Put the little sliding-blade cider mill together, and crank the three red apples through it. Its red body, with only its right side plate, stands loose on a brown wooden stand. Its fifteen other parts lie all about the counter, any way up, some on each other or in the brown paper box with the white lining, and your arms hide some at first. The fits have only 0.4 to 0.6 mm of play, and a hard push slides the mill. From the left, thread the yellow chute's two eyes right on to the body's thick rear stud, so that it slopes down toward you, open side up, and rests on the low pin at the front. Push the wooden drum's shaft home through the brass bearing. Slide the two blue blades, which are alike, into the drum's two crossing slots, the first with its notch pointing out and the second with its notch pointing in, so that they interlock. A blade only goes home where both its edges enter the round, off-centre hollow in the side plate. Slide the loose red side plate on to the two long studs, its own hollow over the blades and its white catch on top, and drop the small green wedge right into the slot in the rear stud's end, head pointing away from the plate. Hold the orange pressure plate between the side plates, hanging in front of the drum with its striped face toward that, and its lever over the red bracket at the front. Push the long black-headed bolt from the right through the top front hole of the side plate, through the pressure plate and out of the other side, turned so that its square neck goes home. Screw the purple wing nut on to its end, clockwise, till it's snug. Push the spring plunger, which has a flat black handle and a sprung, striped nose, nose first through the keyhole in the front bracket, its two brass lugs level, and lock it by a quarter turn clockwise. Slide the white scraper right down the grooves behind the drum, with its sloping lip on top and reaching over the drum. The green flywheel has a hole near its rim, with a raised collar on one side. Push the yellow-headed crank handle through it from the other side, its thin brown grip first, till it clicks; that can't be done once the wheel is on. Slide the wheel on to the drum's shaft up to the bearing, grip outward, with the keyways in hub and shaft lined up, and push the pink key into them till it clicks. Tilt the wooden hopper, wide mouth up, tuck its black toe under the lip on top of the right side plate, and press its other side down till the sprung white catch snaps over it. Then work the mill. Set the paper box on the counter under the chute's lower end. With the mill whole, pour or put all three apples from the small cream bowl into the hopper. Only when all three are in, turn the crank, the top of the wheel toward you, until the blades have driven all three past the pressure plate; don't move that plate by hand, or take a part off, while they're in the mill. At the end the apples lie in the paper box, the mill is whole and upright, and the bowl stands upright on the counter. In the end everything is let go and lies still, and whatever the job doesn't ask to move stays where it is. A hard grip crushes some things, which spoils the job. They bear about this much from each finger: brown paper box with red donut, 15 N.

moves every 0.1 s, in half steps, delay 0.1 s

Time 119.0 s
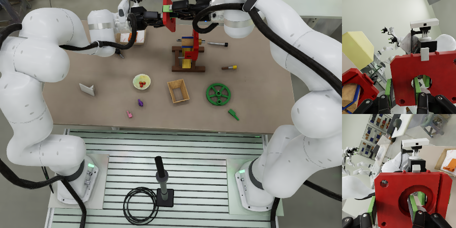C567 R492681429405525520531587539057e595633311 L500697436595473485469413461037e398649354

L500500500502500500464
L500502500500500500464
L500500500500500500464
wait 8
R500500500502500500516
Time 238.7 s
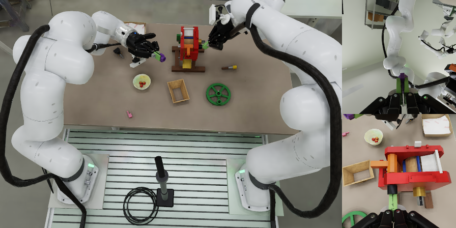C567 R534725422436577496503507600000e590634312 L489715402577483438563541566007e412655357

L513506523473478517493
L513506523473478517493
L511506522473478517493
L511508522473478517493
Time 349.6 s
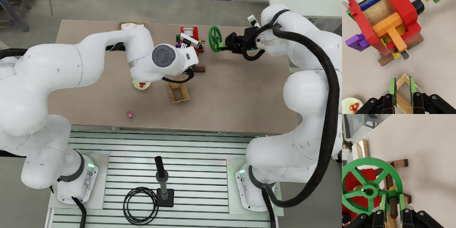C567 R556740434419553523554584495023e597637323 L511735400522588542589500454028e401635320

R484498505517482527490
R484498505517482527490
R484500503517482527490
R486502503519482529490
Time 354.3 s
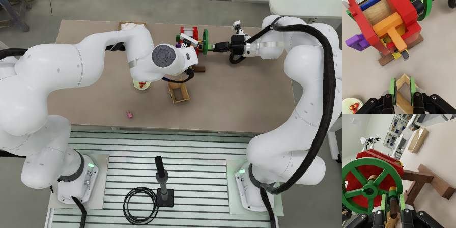C567 R540744436400501500501590543023e610657352 L511735400522588542589500454028e401635320

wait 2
R498498500498500500490
R496498500
R492498500
R490500500
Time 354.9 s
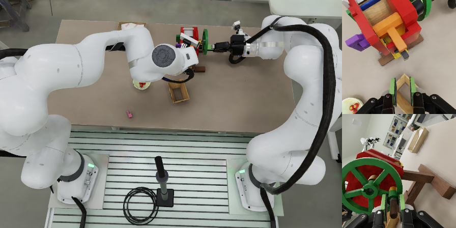C567 R539743436400501500501591542023e610657352 L511735400522588542589500454028e401635320

R488500501
R490498500
R492498500
R496500500
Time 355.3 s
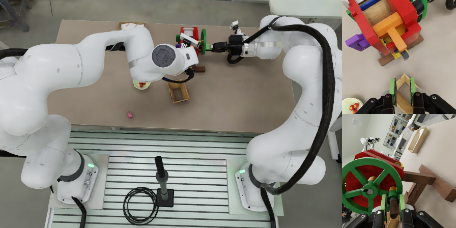C567 R537743436400501500501591542023e609657352 L511735400522588542589500454028e401635320

hold
hold
hold
R498500500500500502514 L490488504
R498500500500500502510 L480478509498500500500
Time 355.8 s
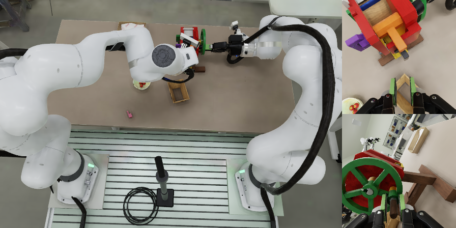C567 R537743436400501500501591542023e609657352 L510735400522588542589500454028e400635320

R498500500500500502510 L463460518
L455452520496500500500
L453452518
L455454518496500500500
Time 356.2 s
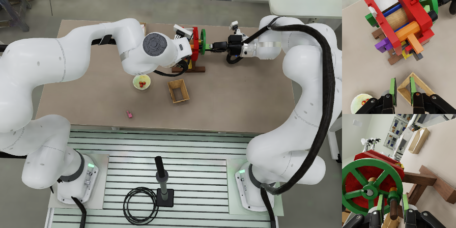C567 R537743436400500501500591542033e609657353 L502725404522589540589499454028e390634321

L457456518
L455452520496500502500
L471468513
R506500500 L471468513
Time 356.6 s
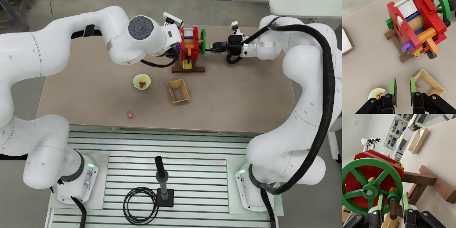C567 R537743436400500500500591542033e609657353 L493716408521590538589498455028e380635322

R508500500 L465464516498500500500
R512498499 L451446522
R506500500 L465462514496500500500
R512500489498500496500 L472472511
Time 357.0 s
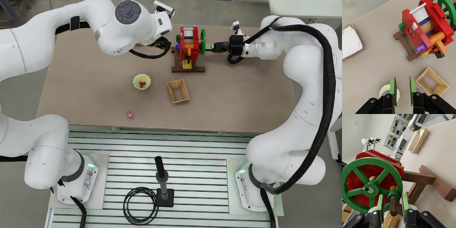C567 R538743436400500501500591542033e610657352 L486708411522590537589497455028e374636321

R519500479496502494500 L471466515496500502500
R527498473496502492500 L453446524
R517496481498502494500 L465464514
R504498466496502490500 L471472511498500500500e476508503
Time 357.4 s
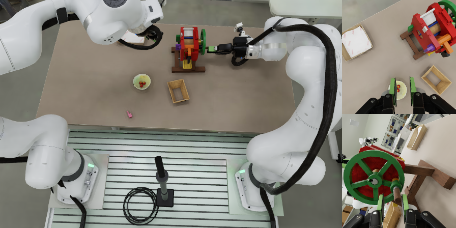C567 R542743432400503501503591541033e609653348 L479700415521591535589496455028e369637321

R499498442489504484500 L469466515496500500500e482506505
R500494424489504478500 L451446524
R502492454493504486500 L467466514
R494496458493502486500 L482484509498500502500
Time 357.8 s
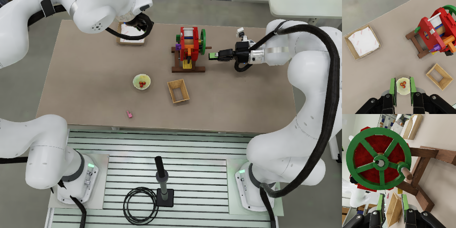C567 R543742421401513502513593535033e605645338 L471692418522592533589495455028e364638321

R489500446489502482500 L486484509
R484492425489504476500 L475470515498500500500
R488486451493504482500 L478480511
R484492457491502484500 L494498502
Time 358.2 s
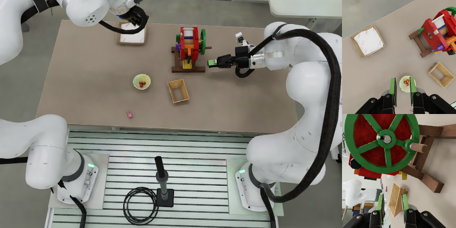C567 R540740408404527502527592528033e598637324 L466687420522592532589495455028e362639321

R478494453489502482500 L504504500
R471488433489502474500 L504500500
R463480436491502472500
R459484444491500472500
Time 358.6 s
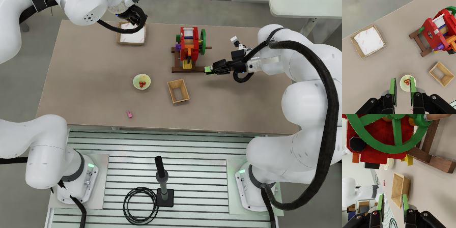C567 R536739399408539500538590522033e591634310 L467688420521592532589495455028e362639321

R462488452489500476500
R456486456491498476500
R450484458493498474500
R446486462493498474500
